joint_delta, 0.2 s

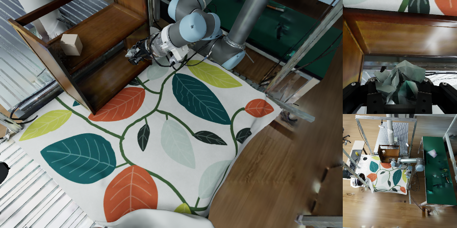R joints -10 -109 132 -129 -133 -109, 357 -184 136, 9 -70 -71, 99 11 1, 43. Camera 774 312 756, -41 -26 -87, -61 79 5

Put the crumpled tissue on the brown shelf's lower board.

R420579559284511388461
